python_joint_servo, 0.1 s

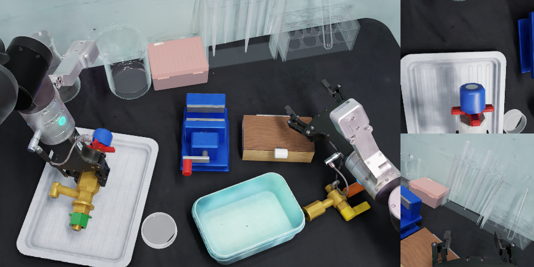R joints 12 34 -26 -80 16 -6 -2, 589 -211 118, 94 32 -12, 35 -87 34, 69. L joints -94 17 130 -43 -118 68 -16, 517 183 82, -10 -17 -98, -31 -93 20, 35. Camera 98 59 852, 52 -8 -85, -15 -99 0
right.servo_j([0.208, 0.598, -0.451, -1.393, 0.272, -0.109, -0.027])
right.gripper.move(0.069)
left.servo_j([-1.644, 0.294, 2.263, -0.754, -2.061, 1.183, -0.279])
left.gripper.move(0.035)

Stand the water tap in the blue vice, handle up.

left.servo_j([-1.647, 0.295, 2.263, -0.757, -2.065, 1.181, -0.278])
left.gripper.move(0.021)
